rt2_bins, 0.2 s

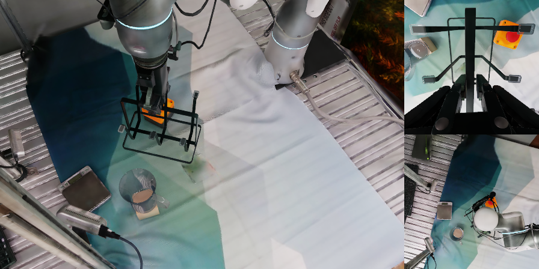R 501 111 263, 0 0 -100, -65 -76 0, 13. Camera 642 560 998, -24 -40 -88, -88 47 3

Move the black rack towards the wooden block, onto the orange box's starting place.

0 123 144 100 128 128 124 255
